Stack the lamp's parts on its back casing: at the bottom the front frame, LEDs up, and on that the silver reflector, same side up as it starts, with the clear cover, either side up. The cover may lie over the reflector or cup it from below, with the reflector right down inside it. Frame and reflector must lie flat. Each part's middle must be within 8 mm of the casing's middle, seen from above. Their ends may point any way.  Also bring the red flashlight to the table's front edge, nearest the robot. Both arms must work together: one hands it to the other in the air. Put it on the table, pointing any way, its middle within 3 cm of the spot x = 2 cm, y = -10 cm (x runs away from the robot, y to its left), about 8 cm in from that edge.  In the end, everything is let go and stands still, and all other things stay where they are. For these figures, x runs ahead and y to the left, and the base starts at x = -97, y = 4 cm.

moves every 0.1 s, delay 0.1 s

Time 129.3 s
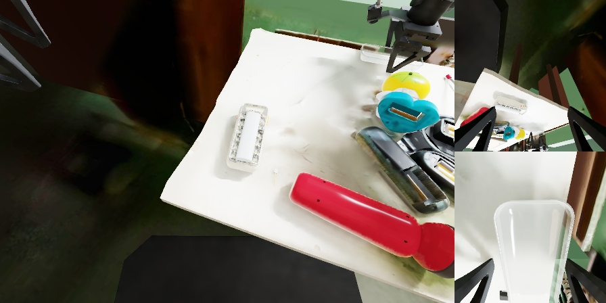C559 R601582363501600500533500594081e607508297 L442541305530595509470500595084e372492247

R498500502
R498500503
R498500502
hold
hold
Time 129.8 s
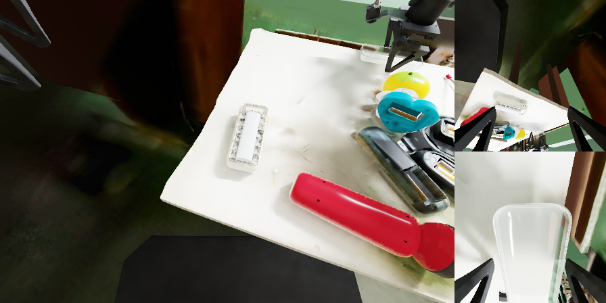C559 R600582364501600500533500594081e607508298 L442541305530595509470500595084e372492247

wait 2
R501497500
R501495500
R500495501500501501495
R500496501500501501495
R502497501500500500490
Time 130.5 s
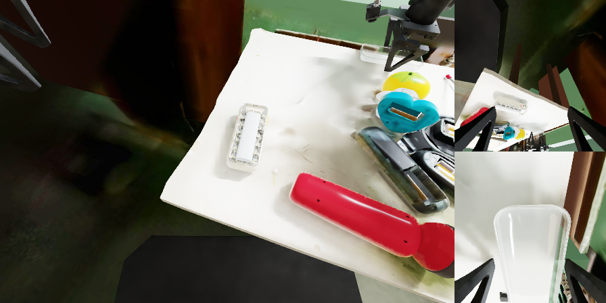C559 R600581364500600500534500594076e606508298 L442541305530595509470500595084e372492247

R501497500501500500490
R500497501501500499490
R501498499500499500490
R501498499500499500490
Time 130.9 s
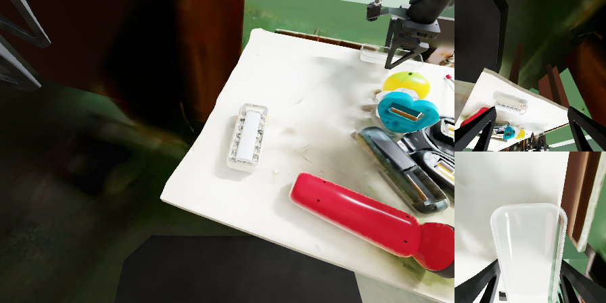C559 R600581364500600500534500594061e606508298 L442541305530595509470500595084e372492247

R502498500500501499490
R502498500500500500490
R500499500500500501490
R501500500500501500495
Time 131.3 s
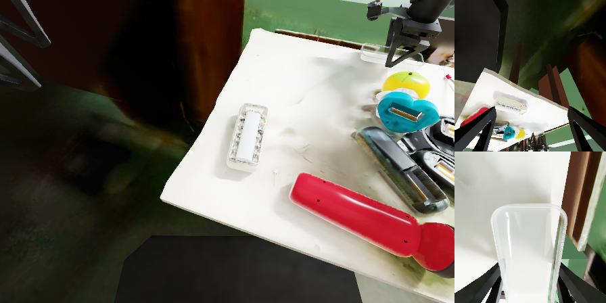C559 R600581364500600500534500594054e606507298 L442541305530595509470500595084e372492247

R501500500500500499495
R501490500500500500495
R500481500500500500505
R500467501
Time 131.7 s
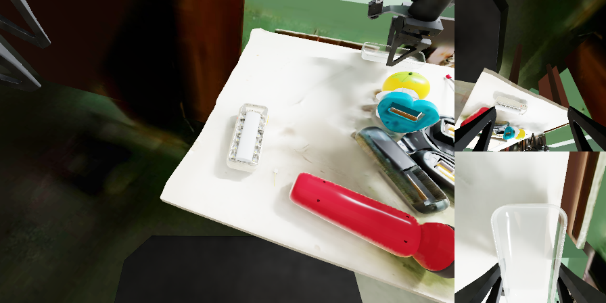C559 R600577364501600500535500594054e606505297 L442541305530595509470500595084e372492247

R499460500
R497459496501496499500
R493462492501494499500
R483480483500488501500
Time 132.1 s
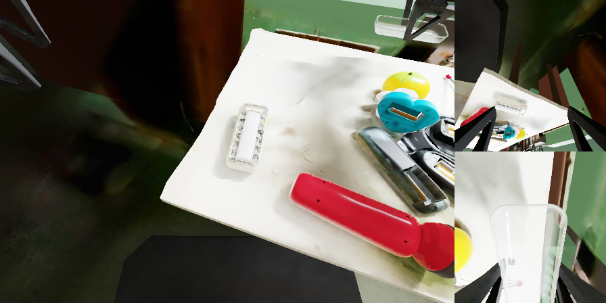C559 R598560364501600501531499595054e607497295 L442541305530595509470500595084e372492247

R477496477499483500500
R481505480498488501500
R477504481499487501500
R474501478500484501500
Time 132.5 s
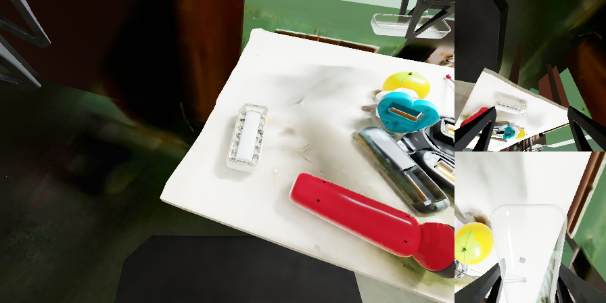C559 R591560357502600500513500599054e610494292 L442541305530595509470500595084e372492247

R478499482500487502500
R477499482500486502500
R476500480501484501500
R479499483500488501500e504495495
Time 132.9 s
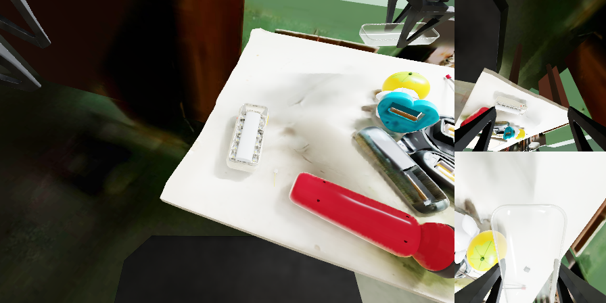C559 R582560350502600501493500600054e612493290 L442541305529595509470500595084e372492247

R477500481500487501500e502496496
R477501479501484499500
R478502481499486501500
R478502481499487502500
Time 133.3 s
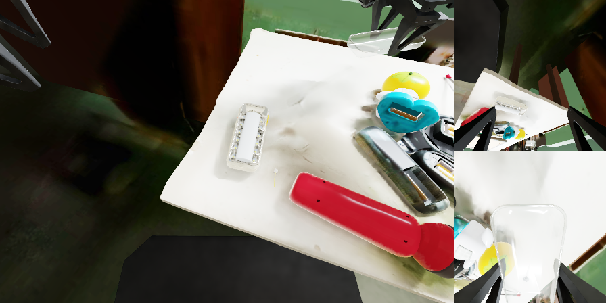C559 R573560343501600501474499597054e613492289 L442541305529595509470500595084e372492247

R475503478500485501500
R478503481499487501500
R478505480499486501500
R473505478499484501500
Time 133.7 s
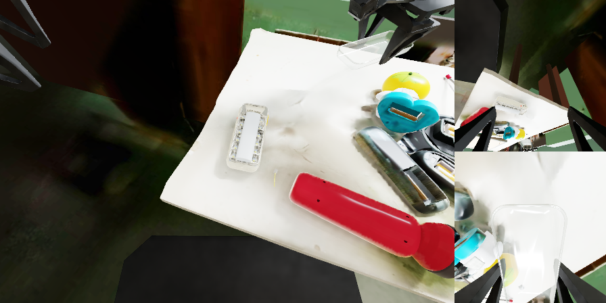C559 R567559337501600502460499592054e613493288 L442541305529595509470500595084e372492247

R476504480499487501500
R474504480499486500500
R471503478500482500500
R474504481499485501500
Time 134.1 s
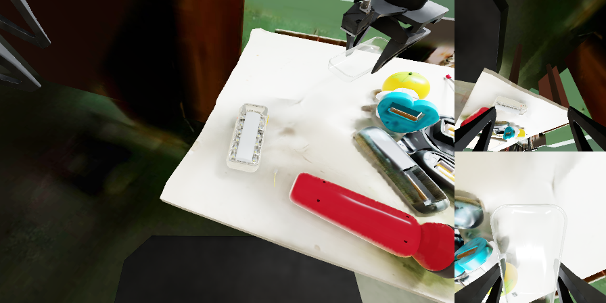C559 R558560330501600502442499582054e612494290 L442541305529595509470500595084e372492247

R473504480499485501500
R472504478499483500500e487499509
R475503481499486501500e488498508
R475502481500486500500
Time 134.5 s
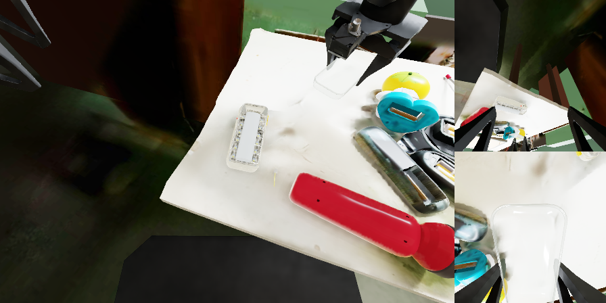C559 R548561322499600500428500569054e608494293 L442541305529595509470500595084e372492247

R474501479501483500500
R475500481500485501500
R474502480499485501500
R475504479499484500500
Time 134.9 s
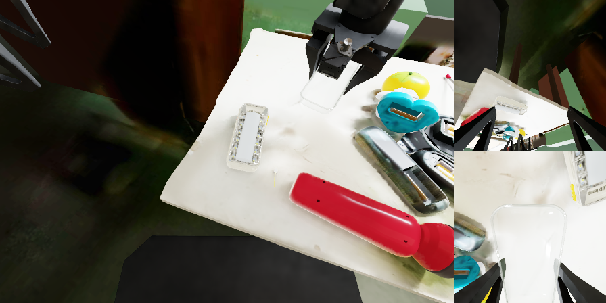C559 R541561317500600501417499556054e604494296 L442541305529595509470500595084e372492247

R476504481500486500500
R478503483500488501500
R482503484499489501500e486499507
R481503484499489500500e484498508
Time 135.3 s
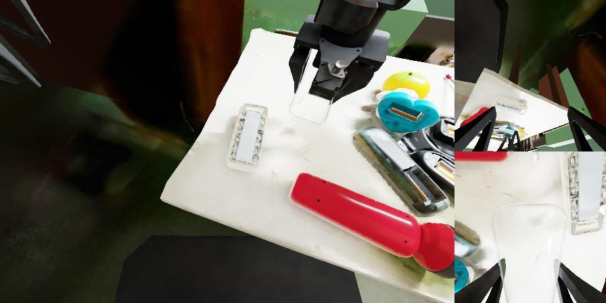C559 R533562310499600501409499542054e599494299 L442541305529595509470500595084e372492247

R485501486500490500500
R489500490500493500500
R490500492500494501500
R490501493500494500500
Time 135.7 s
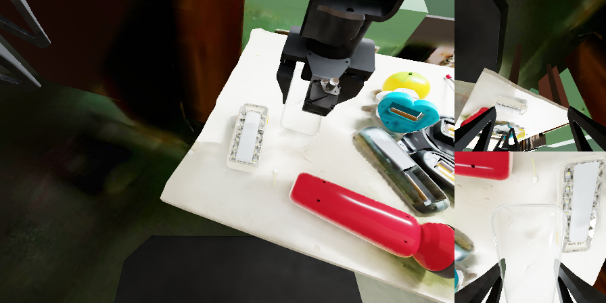C559 R529562307500600501406500533054e595494301 L442541305529595509470500595084e372492247

R490501493500495501500e491496503
R490502493500495501500e491495503
R492499492500495500500
R493500493500495499500
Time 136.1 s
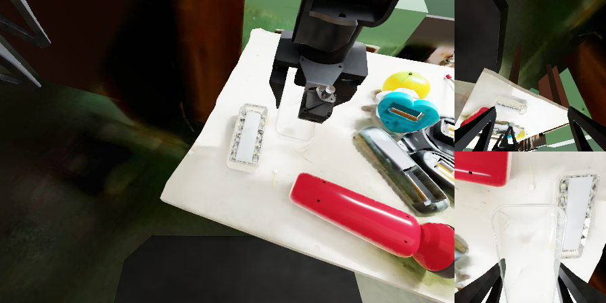C559 R526562305499600500404499528054e593493302 L442541305529595509470500595084e372492247

R495501496500497500500
R497501497
R498501498
R499501498
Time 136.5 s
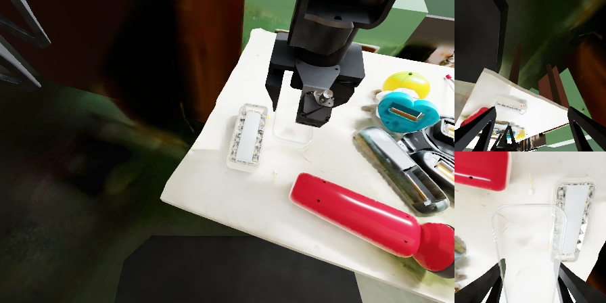C559 R525562304499600501403499526054e591493303 L442541305529595509470500595084e372492247

R498501498
R498501499
R499501499
R499501499
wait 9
R492502499
R484503499
R475506499500499499500
R474507500
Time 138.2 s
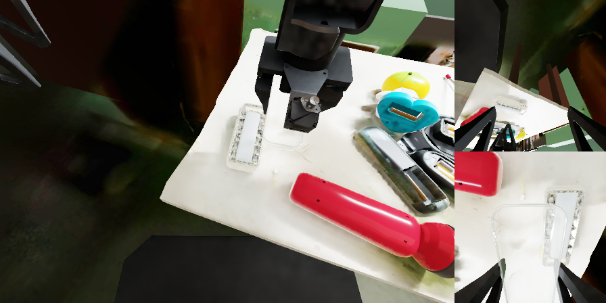C559 R519563302498600501403498523054e586493305 L442541305529595509470500595084e372492247

R481506502
R487508503e482494503
R490509504e485495502
R492508505
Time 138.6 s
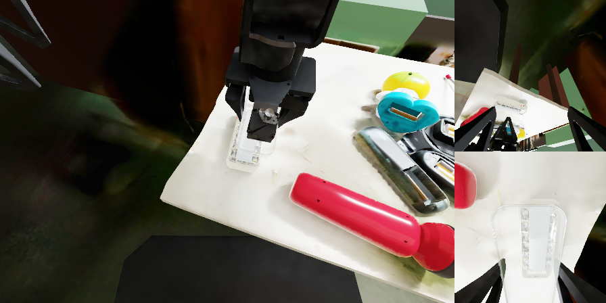C559 R511566302498600500403498522054e578492307 L442541305529595509470500595084e372492247

R493504505
R497506505
R500508504
R502510504
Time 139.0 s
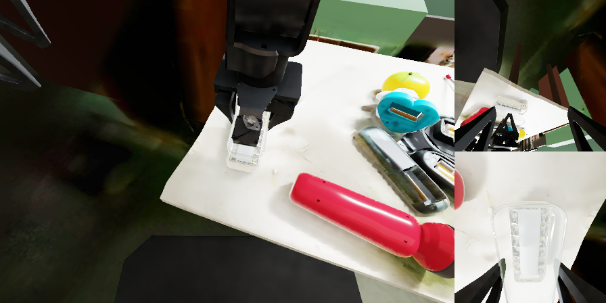C559 R509567302498600501403498523054e575493308 L442541305529595509470500595084e372492247

R503510504e497499500
R502508504e497496499
R504506503
R502501503
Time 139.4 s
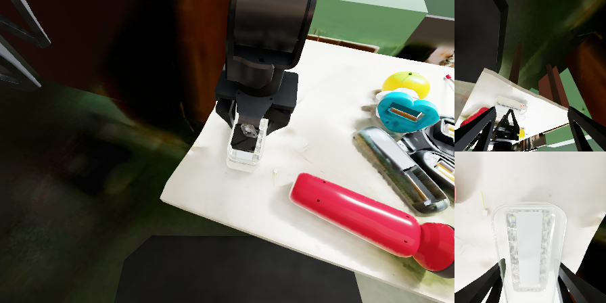C559 R509571302498600500403498523054e574494309 L442541305529595509470500595084e372492247

R502501504
R502501504
R502501503
R503501503
R503501503
R502500503
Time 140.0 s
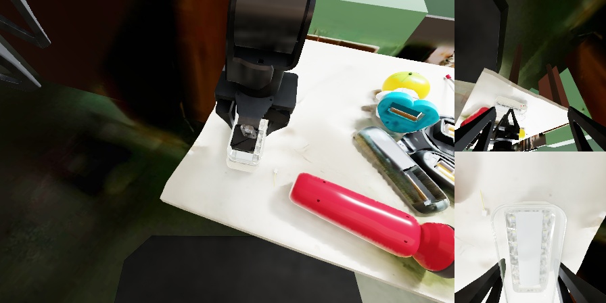C559 R509571302499600500403499524054e574494309 L442541305529595509470500595084e372492247

R501499502
R501499502
R500499502
hold
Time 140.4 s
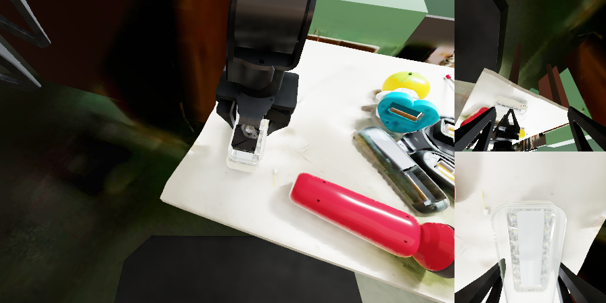C559 R509571303499600501403499524054e574493309 L442541305529595509470500595084e372492247

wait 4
R500500500500499500520
R500500500500499500520
R500500500500500500514
hold
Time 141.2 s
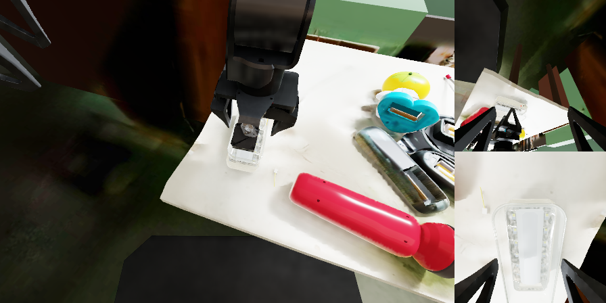C559 R509571303499600501403499524073e574493308 L442541305529595509470500595084e372492247

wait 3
R500496500
R500491500
R500476500
R501465499
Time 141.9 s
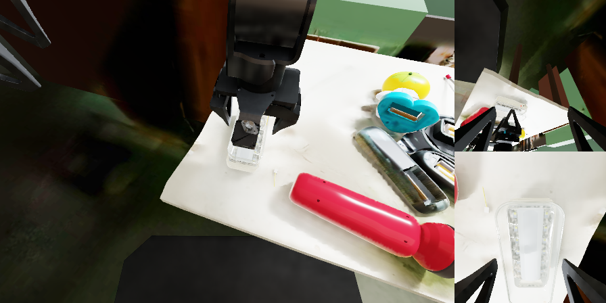C559 R509569303500600500403500524073e574490307 L442541305529595509470500595084e372492247

R513463492
R525467482
R527481481e525473479
R518492487e516483486
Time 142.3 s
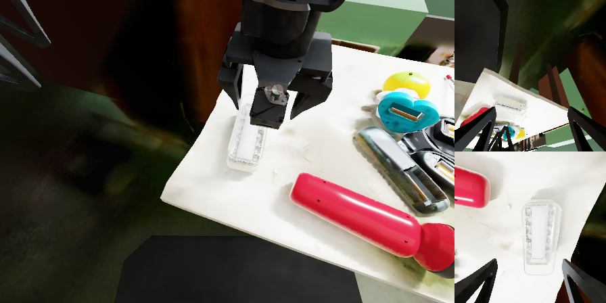C559 R515554298498600500403498525073e578478301 L442541305530595509470500595084e372492247

R512500492
R510501491
R511499493
R511498493
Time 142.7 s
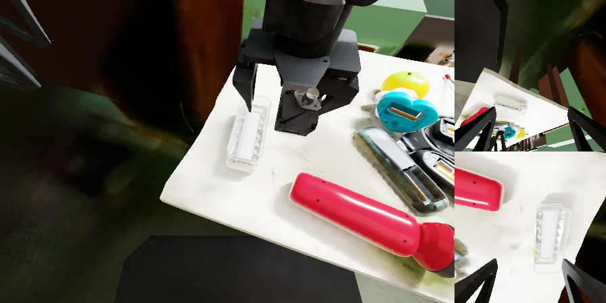C559 R517553296499600501403499523073e581474298 L442541305529595509470500595084e372492247

R510498493
R509500494e505492493
R506501496e504493494
R506500499
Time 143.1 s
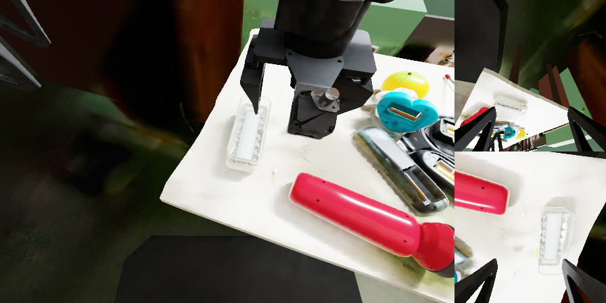C559 R519552295499600501403499524073e582472296 L442541305529595509470500595084e372492247

R504502497
R504502497
R504502497
R504501498
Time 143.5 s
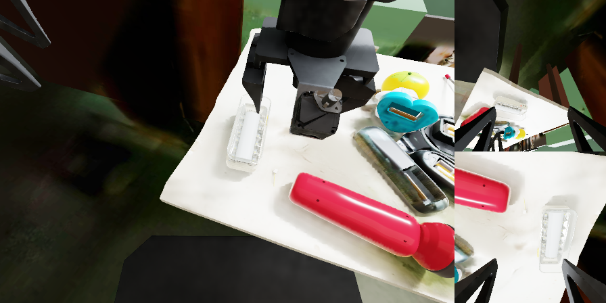C559 R519553294499600501403499523073e582472296 L442541305529595509470500595084e372492247

R502501499
hold
hold
hold
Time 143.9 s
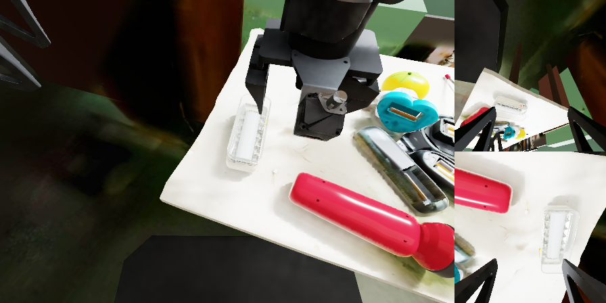C559 R520553294499600501403499524073e583472296 L442541305529595509470500595084e372492247

hold
hold
hold
hold
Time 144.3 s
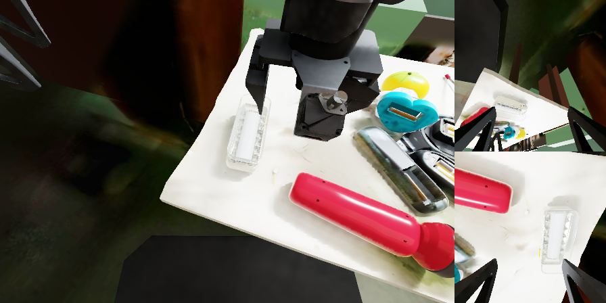C559 R520553294499600501403499524073e583472296 L442541305529595509470500595084e372492247

hold
hold
hold
hold
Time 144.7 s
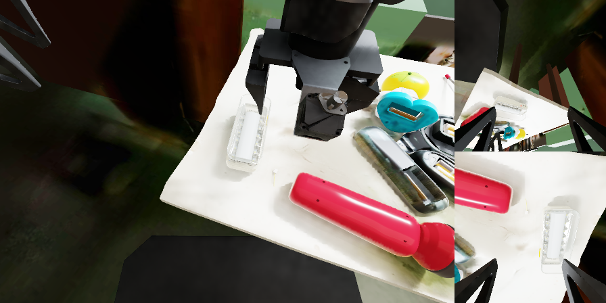C559 R520553294499600501403499524073e583472296 L442541305529595509470500595084e372492247

hold
hold
hold
hold
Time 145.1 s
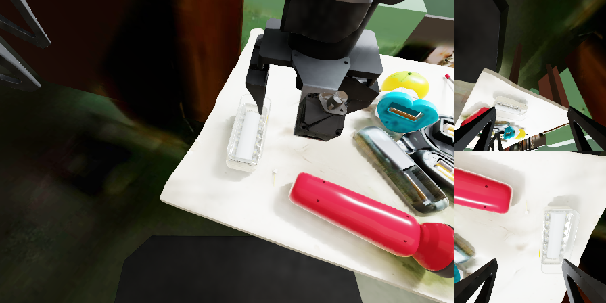C559 R520553294499600501403499524073e583472296 L442541305529595509470500595084e372492247

done
